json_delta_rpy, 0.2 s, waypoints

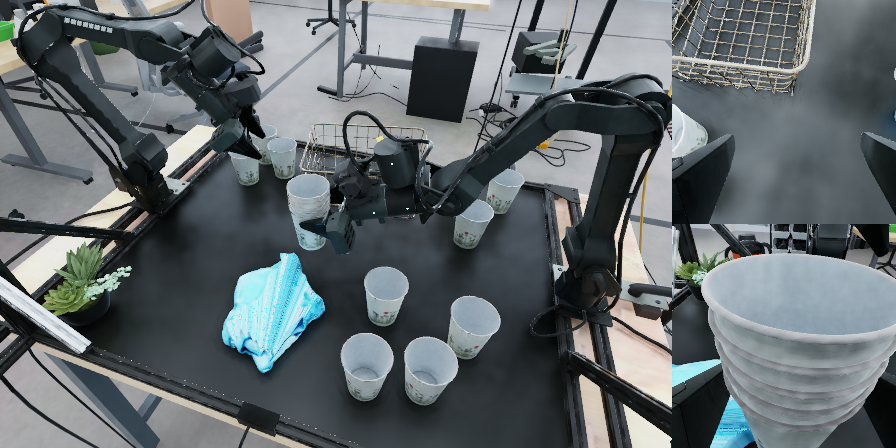R -56 29 142, -11 94 -33, 99 12 1, 72. L 60 193 187, 22 -55 -80, -93 -37 0, 79. Camera -550 -184 593, 70 24 -67, 32 -95 0

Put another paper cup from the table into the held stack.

{"right": {"rotation": {"roll": 0.1, "pitch": -0.1, "yaw": 0.0}, "grip": 0.87}, "left": {"position": {"x": 35.1, "y": 47.8, "z": -24.0}, "rotation": {"roll": -0.1, "pitch": 0.2, "yaw": 10.0}, "grip": 1.00}}
